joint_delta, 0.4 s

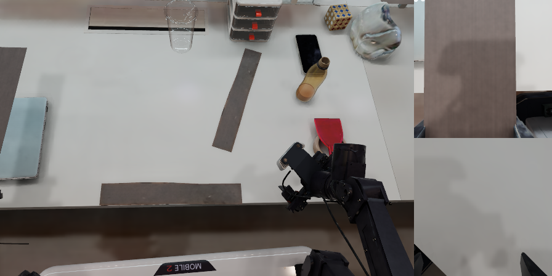R joints -10 57 34 -42 -21 -48, 229 -277 78, 43 28 -85, 67 -74 9, 73. L joints 41 61 58 -65 19 40, 212 408 174, 44 0 -90, -4 -100 -2, 64. Camera -3 10 859, 41 -10 -91, -8 -99 7

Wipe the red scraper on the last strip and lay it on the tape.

R242491471575420546492 L500500500500500500485
